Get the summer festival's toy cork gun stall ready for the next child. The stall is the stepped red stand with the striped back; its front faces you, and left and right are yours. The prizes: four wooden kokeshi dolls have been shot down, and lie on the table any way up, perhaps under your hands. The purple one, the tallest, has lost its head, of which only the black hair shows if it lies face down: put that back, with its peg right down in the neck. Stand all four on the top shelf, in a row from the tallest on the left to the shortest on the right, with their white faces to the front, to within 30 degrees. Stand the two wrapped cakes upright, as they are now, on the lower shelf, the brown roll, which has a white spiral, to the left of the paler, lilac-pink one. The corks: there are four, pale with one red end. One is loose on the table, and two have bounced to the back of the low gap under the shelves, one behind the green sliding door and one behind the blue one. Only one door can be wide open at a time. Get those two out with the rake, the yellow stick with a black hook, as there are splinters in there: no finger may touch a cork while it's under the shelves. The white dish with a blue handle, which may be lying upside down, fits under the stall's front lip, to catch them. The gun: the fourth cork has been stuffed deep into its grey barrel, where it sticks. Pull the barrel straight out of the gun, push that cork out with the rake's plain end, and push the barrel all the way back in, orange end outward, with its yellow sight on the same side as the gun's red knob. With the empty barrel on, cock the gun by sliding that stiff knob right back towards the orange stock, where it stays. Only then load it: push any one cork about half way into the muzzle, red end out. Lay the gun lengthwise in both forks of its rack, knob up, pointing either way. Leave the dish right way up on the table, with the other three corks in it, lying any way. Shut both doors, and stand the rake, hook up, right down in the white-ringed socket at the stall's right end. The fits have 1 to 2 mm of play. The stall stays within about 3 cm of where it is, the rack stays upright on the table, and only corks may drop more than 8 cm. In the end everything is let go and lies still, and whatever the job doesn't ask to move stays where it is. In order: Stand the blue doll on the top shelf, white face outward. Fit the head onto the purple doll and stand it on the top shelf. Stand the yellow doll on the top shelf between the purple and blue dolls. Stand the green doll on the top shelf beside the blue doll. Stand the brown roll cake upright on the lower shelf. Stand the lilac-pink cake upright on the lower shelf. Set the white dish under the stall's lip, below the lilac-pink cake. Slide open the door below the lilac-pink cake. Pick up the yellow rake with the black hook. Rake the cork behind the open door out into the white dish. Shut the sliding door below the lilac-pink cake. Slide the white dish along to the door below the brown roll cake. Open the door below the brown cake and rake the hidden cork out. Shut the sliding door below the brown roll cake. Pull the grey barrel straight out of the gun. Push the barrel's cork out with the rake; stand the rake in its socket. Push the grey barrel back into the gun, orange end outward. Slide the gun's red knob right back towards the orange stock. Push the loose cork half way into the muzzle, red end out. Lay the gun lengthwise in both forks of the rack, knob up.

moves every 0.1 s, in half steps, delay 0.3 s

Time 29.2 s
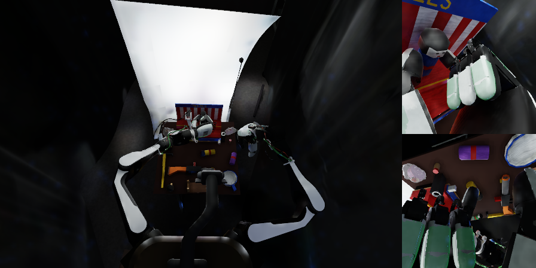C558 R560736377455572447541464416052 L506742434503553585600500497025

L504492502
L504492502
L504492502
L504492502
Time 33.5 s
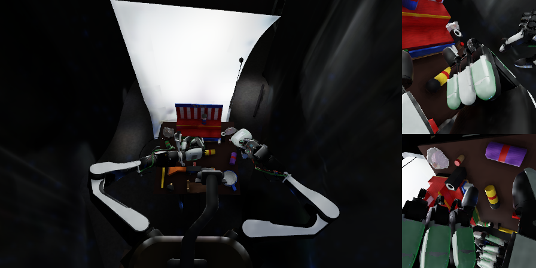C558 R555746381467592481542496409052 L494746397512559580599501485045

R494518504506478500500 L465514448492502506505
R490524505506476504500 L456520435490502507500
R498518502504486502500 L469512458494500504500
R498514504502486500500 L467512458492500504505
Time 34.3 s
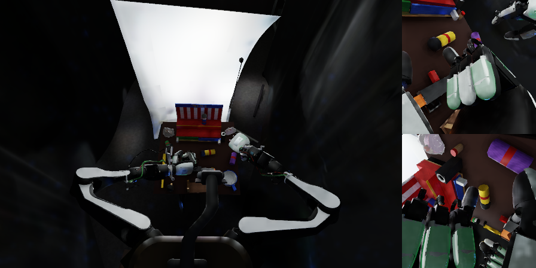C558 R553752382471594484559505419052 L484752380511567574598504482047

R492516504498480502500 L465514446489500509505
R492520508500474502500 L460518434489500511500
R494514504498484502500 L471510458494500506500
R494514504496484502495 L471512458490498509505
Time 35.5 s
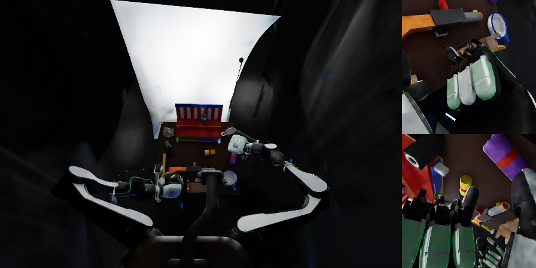C558 R551760384475592468585505448049 L468761351500580559597515479050

R492506502498492502500 L487506483496498504500
R494506502496490500500 L491504487496500504500
R494508502494488500500 L491504485
R492510506494486500500 L491502487498500502500
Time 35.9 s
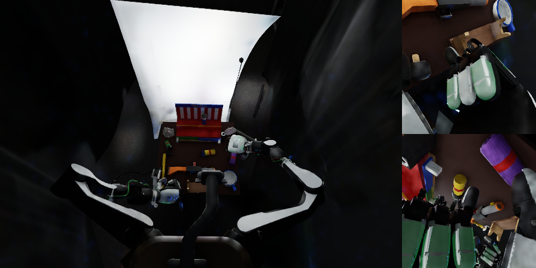C558 R550762385479590462590503457049 L464763344497583555596519478050

R492510504494486500500 L489504485496498504500
R492510504496488500500 L491502487
R490510505494490500500 L496500492
R492508502494490498500 L496500496
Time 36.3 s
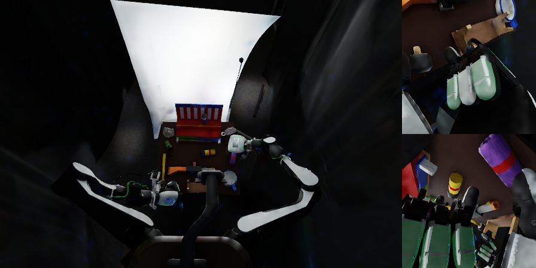C558 R550763385481589458593502462049 L462764341495584554595520477050

R492506502496492500500 L498500500
R494502502
hold
hold
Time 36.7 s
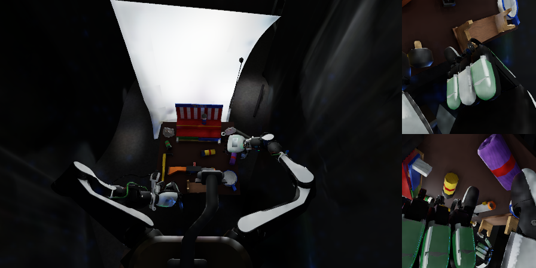C558 R549765386485587453595500470049 L461764340494585553595521478050

hold
hold
R498506500 L500506500
R500512500 L500512500
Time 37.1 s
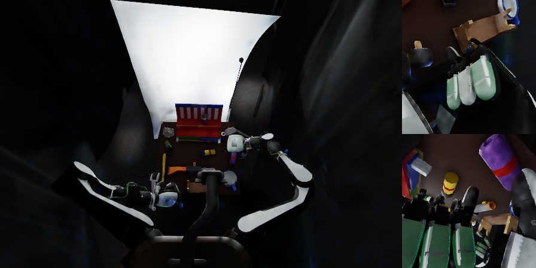C558 R549765386485587452596500471049 L461764340494585553595521478050

R500524500 L502526500
R502534498 L504536498
R502532498 L506534496
R500526498 L506530494
R500522500 L506526496
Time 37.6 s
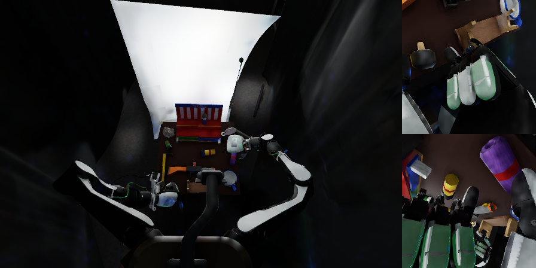C558 R549768387485587453596501471049 L461766341493584554595522478050

R500520500 L504522498
R500518498500500498500 L504520496
R500516498 L504520498
R500516498 L502520498
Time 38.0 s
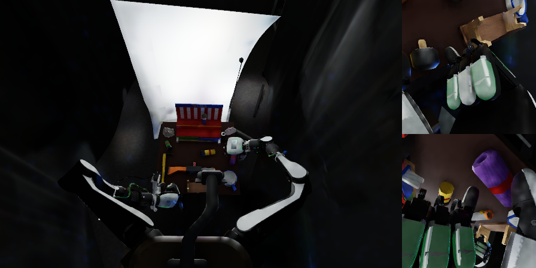C558 R549773387485587453596500471049 L461771341493584553595521478050

R500516498 L502518498
R500512500500500500460 L502512496498502500460
R500506500500500500460 L502506496498500500460
R500502500500500500466 L502502498500500500460
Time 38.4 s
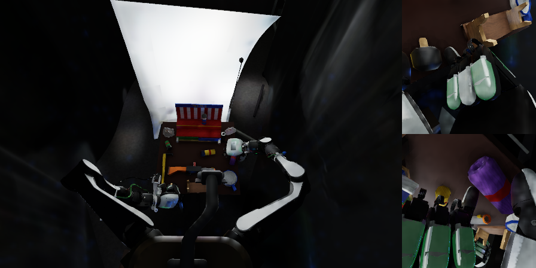C558 R549775386486587453596500471049 L461774341493584553595521478050

R500500500500500500474 L502502498500500498468
R500500500500500500474 L502502498500500500468
R500500500500500500474 L502502498498500500468
hold
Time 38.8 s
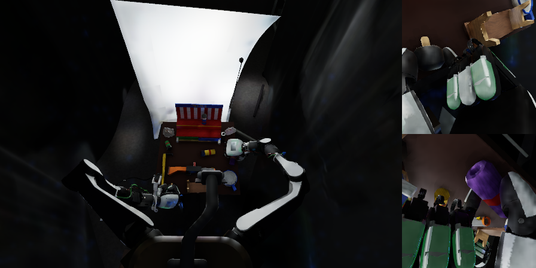C558 R549776386486587453596500471029 L461775341493585553595521478036

hold
hold
hold
L500474500
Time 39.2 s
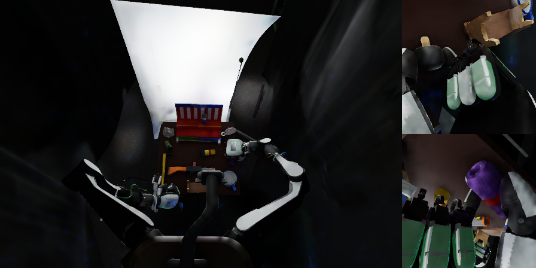C558 R549776386486587453596500471029 L462775341493585553595521478036

L500448500
L509434513500488498490
L514436529498474498490
R500474500 L520446533494466496490
R500448500 L526452532492466494490
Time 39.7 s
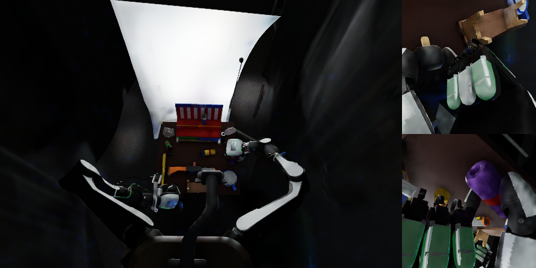C558 R549776386486587453596500471029 L462772339494586550595520477036

R484442499516494503490 L530456534489466491490
R476446501528492506490 L532454534487468487490
R465462490531490508490 L534454534485470483490
R459470486533488510490 L534454536485472481490
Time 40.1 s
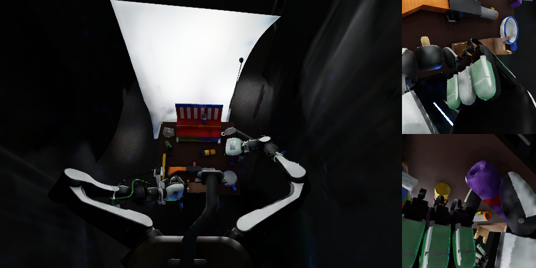C558 R548772386487587453596500472029 L466762345484590541598517500036

R457476483531488510490 L534456536481474479490
R459480482531488508490 L534458536479476479490
R459480482531488508490 L534458538479478481490
R457482483531488508490 L532458540477480481490
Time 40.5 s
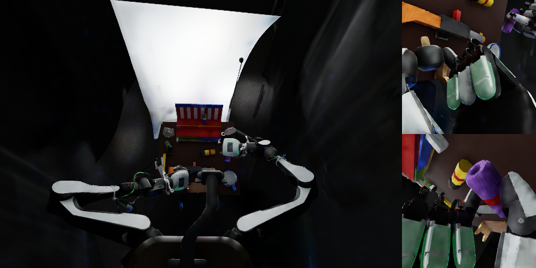C558 R541765387484595472598511481029 L470756351485595528598510519035

R457482483529488508490 L531456546479484485490
R455482483529486508490 L533456544477488483490
R455482485531486508490 L532460538471492482490
R453482485531486508490 L530462536469492482490
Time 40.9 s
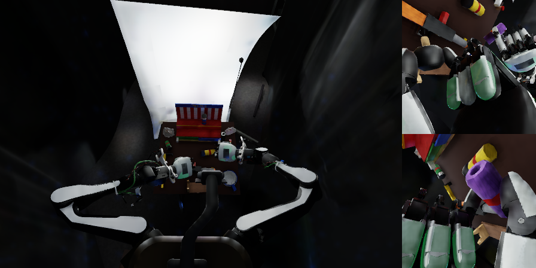C558 R531760385481598498598519495029 L476748357498600503594501535035

R451484483529486510490 L528464536467494484490
R449484483531484510490 L528466534467496486490
R447486483531484510490 L528468532465496486490
R447484483529484510490 L528468532465498488490
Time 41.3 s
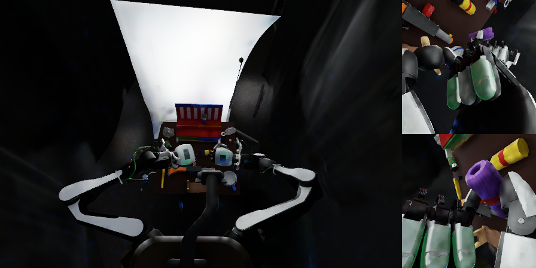C558 R524756384476595521597522510029 L481741363510598482591499542035

R447484483529484510490 L528470532465498488490
R449484485531484510490 L528472532465498488490
R449486487531484510490 L526474531463498490490
R447486487531484510490 L526474529463500490490
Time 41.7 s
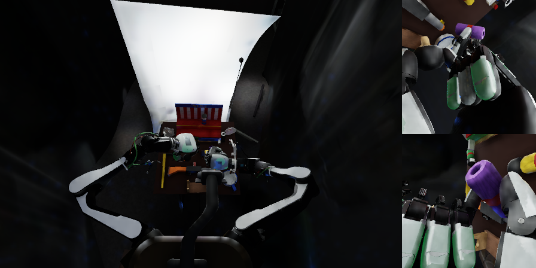C558 R516752383469587538594523523029 L484736367518590461589502545035

R447484489533486508490 L526474529463500490490
R447484489533484508490 L528474528463498488490
R449486487531484508490 L526476527467498490490
R455486491527486508490 L521482523471500492490
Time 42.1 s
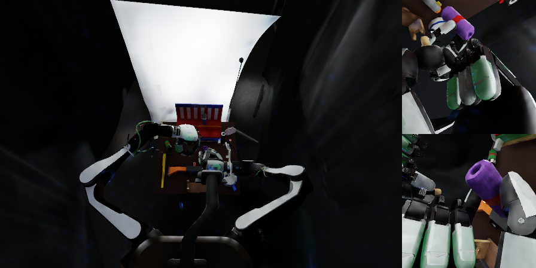C558 R506748380458572556589521540029 L488731372526573437589508545035

R464488494519490509490 L517488517480500493490
R470490496516492507490 L515494511486500497490
R476492495514492505490 L510496505492500498490
R480492495512494503490 L508498504496500498490
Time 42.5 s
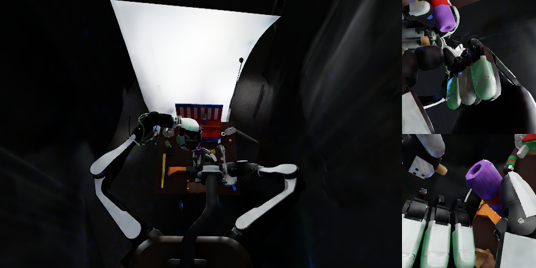C558 R498745379450558565584514552029 L491726376531556423589511545035

R482492497512494503490 L506496502496500496490
R482490497512494503490 L506498504
R488494499506496504490 L504500504
R488494497506498504490 L504500502
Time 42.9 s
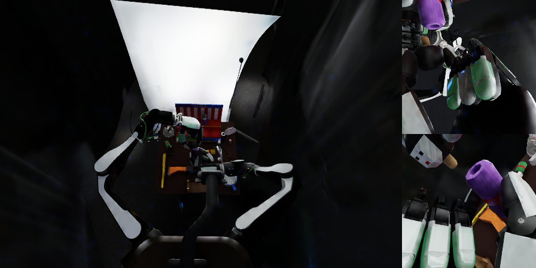C558 R494744378446550568582511557029 L493725377532551420589512544035

R488492497510496503490
R490494499506496502490
R494496500
hold
